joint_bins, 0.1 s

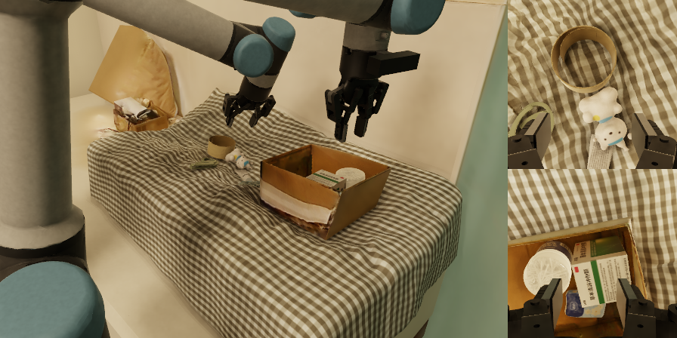R joints -193 -80 92 -102 -88 88, 571 -204 395, -1 4 -100, -98 20 2, 40. L joints -206 -64 90 -104 -65 -97, 633 178 280, 1 47 -88, 93 -33 -17, 58. Camera -44 -591 699, 60 64 -48, 73 -69 0

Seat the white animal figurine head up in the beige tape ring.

127 128 128 128 128 128 121 127 134 124 132 128 117 175
